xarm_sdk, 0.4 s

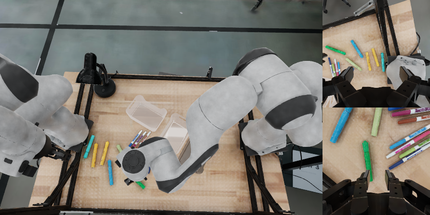R -202 115 110, 1 3 -100, 70 -71 -2, 29. L -173 383 351, -1 0 -100, 28 96 0, 85. Camera -305 37 1043, 42 -1 -91, 2 -100 2
right.set_servo_cartesian([-201.5, 115.4, 109.6, -179.1, -1.4, 44.7])
right.set_gripper_position(293)
left.set_servo_cartesian([-172.6, 383.4, 351.2, -179.9, -0.3, 163.6])
left.set_gripper_position(849)

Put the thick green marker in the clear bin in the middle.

right.set_servo_cartesian([-216.5, 140.9, 58.7, -179.9, 0.1, 51.5])
left.set_servo_cartesian([-172.7, 383.6, 351.0, -180.0, -0.3, 163.6])
